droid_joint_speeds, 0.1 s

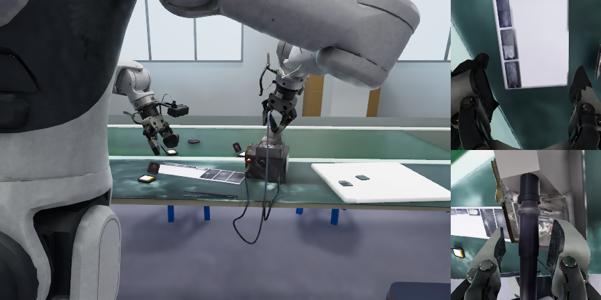R joints -117 -27 122 -114 1 31 60, 353 -426 155, 43 19 -88, -39 -84 -37, 44. L joints 18 -87 -5 -56 47 -56 -36, 404 -89 65, -17 -42 -89, -93 38 0, 75. Camera -515 -322 348, 95 4 -29, 4 -100 0

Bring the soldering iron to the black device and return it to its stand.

[0.01, 0.02, 0.01, 0.00, 0.00, 0.00, 0.02, 0.67, 0.00, 0.00, 0.00, 0.00, 0.00, 0.00, 0.00, 0.38]
